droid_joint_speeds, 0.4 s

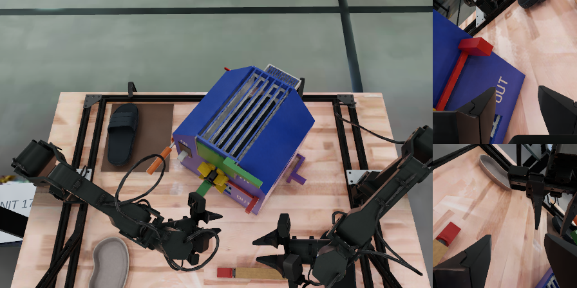R joints 47 86 47 7 45 -19, -193 -101 181, 6 92 -38, 74 21 64, 42. L joints -28 101 65 -4 -39 18, -122 2 159, 28 -82 -50, -77 12 -62, 34. Camera -299 -2 1020, 43 1 -90, 1 -100 -1

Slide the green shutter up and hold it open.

[-0.09, -0.18, -0.07, 0.30, 0.16, -0.91, 0.48, 0.11, -0.20, -0.08, 0.01, -0.21, 0.61, 0.57]
